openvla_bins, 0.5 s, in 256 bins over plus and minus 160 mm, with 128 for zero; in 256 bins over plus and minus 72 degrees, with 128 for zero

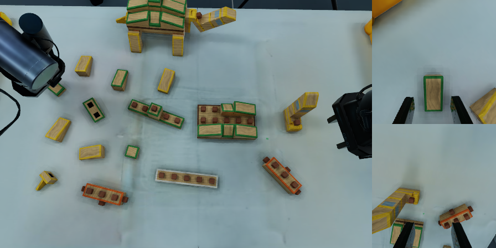R 326 17 490, -1 29 96, 16 95 -28, 47. L -380 -121 620, -35 1 94, 60 -76 23, 47. Camera 623, 1 -29 -96

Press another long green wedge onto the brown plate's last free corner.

128 128 128 128 128 128 254 124 131 155 128 128 128 255
